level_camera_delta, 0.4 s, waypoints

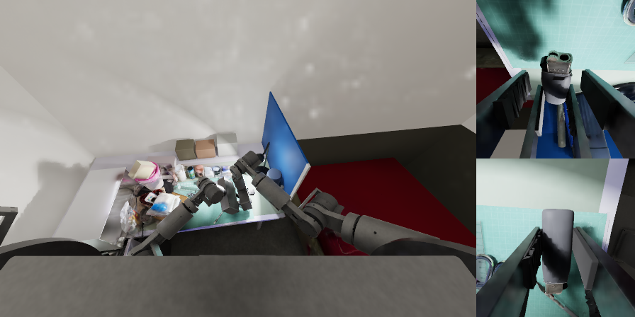R 49 828 391, 20 98 4, 21 0 -98, 27. L 18 828 385, 53 84 12, -21 0 98, 49. Base. Camera 897, 0 77 64, 100 0 0

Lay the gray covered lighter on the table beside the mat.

R509501498500500502491 L483472496500500500501 B500500500
